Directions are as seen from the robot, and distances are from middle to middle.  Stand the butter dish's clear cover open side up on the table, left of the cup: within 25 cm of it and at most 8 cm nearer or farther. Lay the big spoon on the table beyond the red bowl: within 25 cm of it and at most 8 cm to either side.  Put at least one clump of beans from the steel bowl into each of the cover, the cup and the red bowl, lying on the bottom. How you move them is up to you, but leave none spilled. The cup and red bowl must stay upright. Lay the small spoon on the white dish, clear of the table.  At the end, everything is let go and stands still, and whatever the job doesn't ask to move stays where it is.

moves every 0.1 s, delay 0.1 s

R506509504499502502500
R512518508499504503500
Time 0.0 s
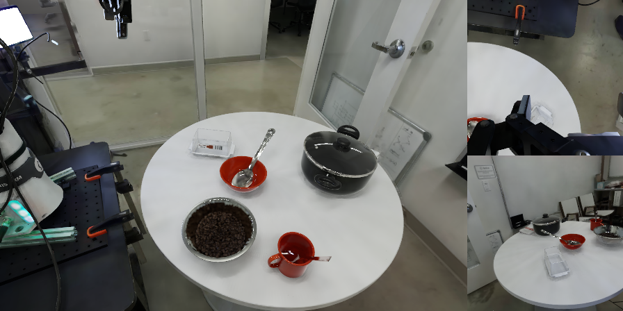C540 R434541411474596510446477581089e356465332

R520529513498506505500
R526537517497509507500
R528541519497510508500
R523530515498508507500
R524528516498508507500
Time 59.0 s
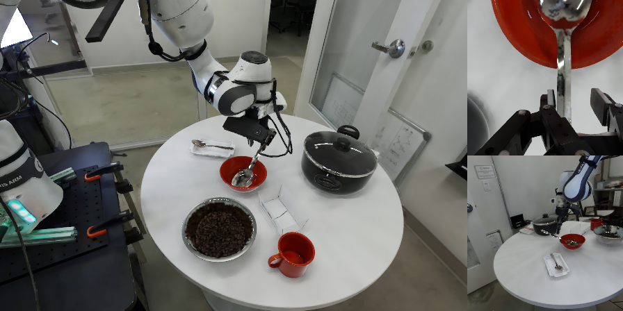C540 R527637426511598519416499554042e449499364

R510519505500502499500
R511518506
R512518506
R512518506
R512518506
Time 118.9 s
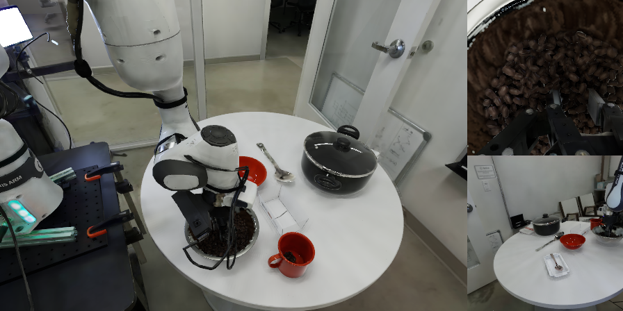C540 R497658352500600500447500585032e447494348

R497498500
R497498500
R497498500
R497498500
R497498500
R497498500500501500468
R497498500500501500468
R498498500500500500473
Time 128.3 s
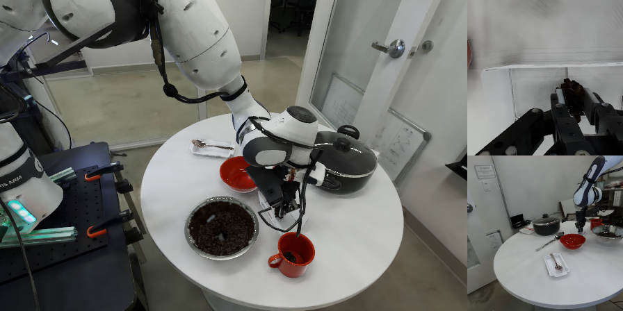C540 R542657371499600500460500592023e456513358

hold
R500498500
R499498500
R498498499
R498498499
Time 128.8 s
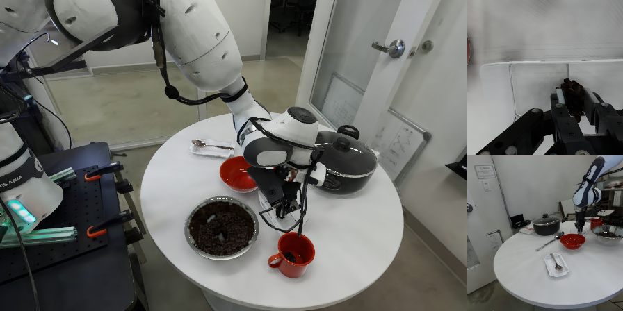C540 R543657371500600500460500592023e457514358

R498498499
R498499499
R498498499
R498498499
R498498500500500500514
R498499500500500500511
R498499500500500500511
R498499500
R498499500
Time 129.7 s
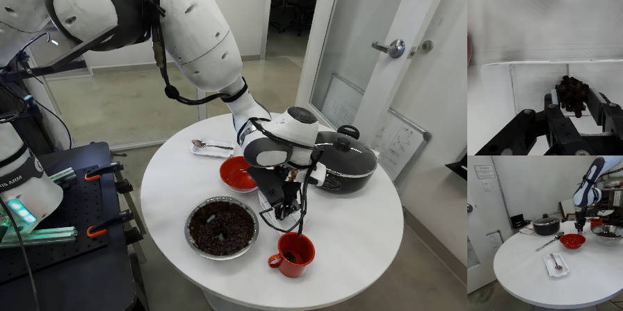C540 R543657371500600500460500592035e457514358

R498499500
R498499500
R498499500
R498499500
R498499500
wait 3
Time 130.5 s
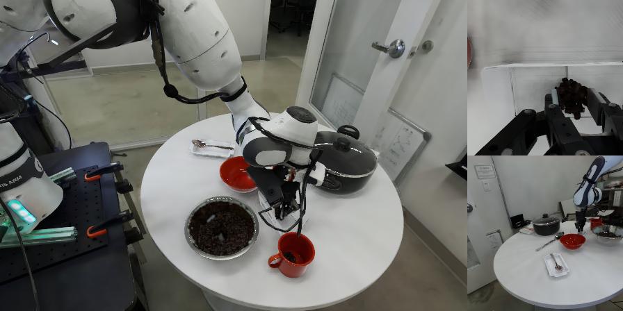C540 R543657371500600500460500592034e456513358

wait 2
R501490500
R501481500
R500462500
R499447500
R490436497500501502500
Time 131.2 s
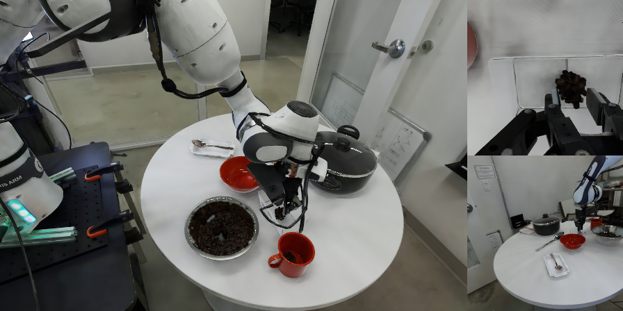C540 R544651371502600500460501592034e455509358

R482431493500502503500
R468444486500504504493
R458458480500505504493
R454473478501505503495
R451489476501506503480
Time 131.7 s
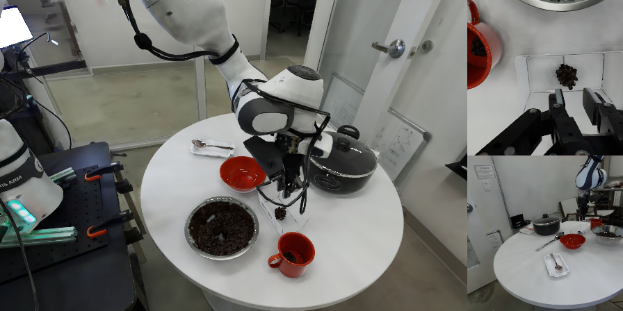C540 R539631367502600499463501593027e446494356

R453498476501506502480
R456503478501506501484
R462508480501506500489
R469510484501506499495
R476510487501505499500
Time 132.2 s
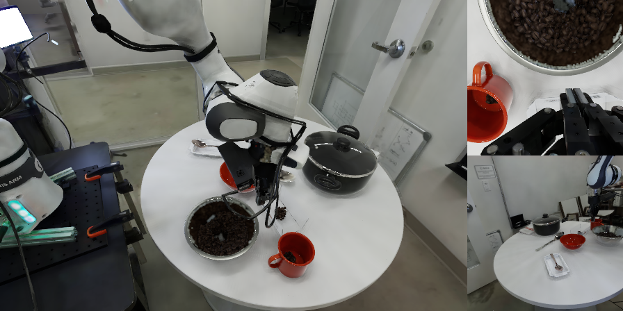C540 R523632359499600499468501595003e440486352

R482509490502504499500
R488506492502504499500
R493504493502503499500
R496503494501503499499
R498503496
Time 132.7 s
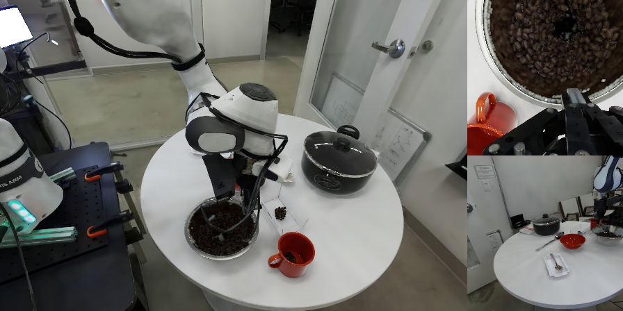C540 R514637355499600499472501596001e439485351

R499503496
R500503496
R501504496
R503503497
R505502497
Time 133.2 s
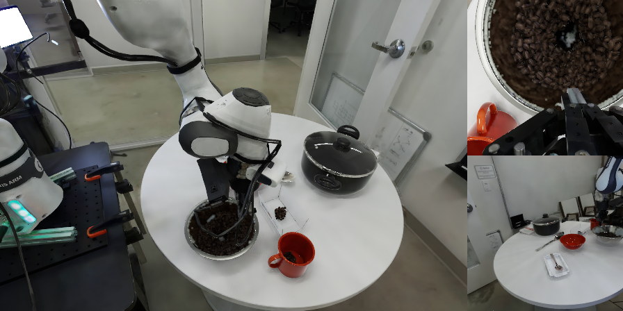C540 R512639354499600499472501596001e439485351

R506500498
R507500498
R508500499
R508500499
R507500499
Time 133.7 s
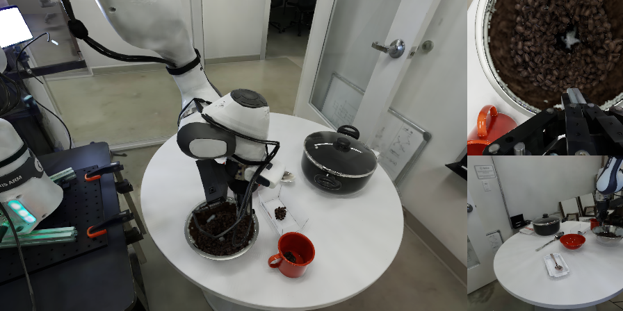C540 R511639353499600499474501596001e439485351

R507500499
R506500499
R505501500
R503502500
R501502500
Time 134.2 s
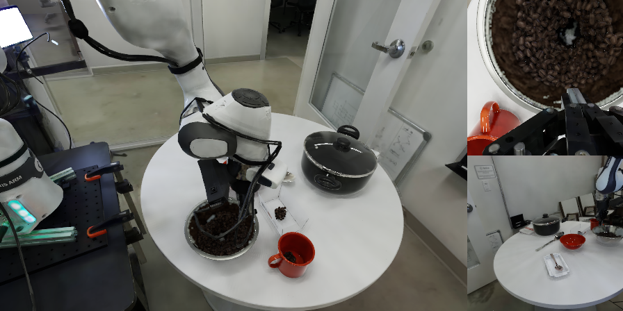C540 R513638353501600500474501597001e439485351

R500503500
R499503500
R499502500
hold
hold
